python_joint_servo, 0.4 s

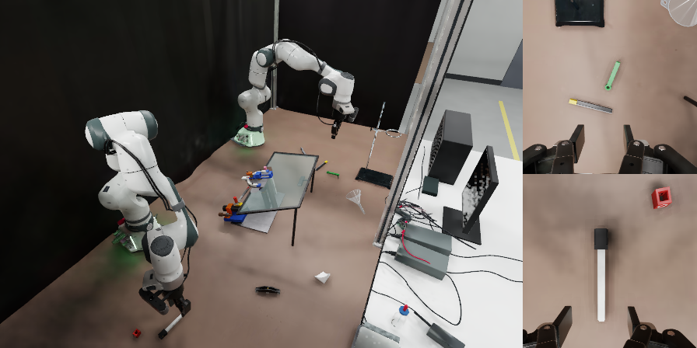R joints 11 10 -35 -147 9 156 63, 398 -738 63, -1 -3 -100, -99 13 0, 62. L joints -17 12 6 -104 0 112 -13, 593 425 282, -5 2 -100, 4 -100 -2, 46. Camera 954 -1103 1122, -39 70 -60, 88 48 0
right.servo_j([0.185, 0.179, -0.617, -2.573, 0.163, 2.722, 1.093])
right.gripper.move(0.062)
left.servo_j([-0.299, 0.201, 0.107, -1.811, -0.003, 1.961, -0.228])
left.gripper.move(0.046)

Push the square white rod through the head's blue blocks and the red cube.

right.servo_j([0.185, 0.190, -0.614, -2.568, 0.169, 2.725, 1.093])
left.gripper.move(0.045)
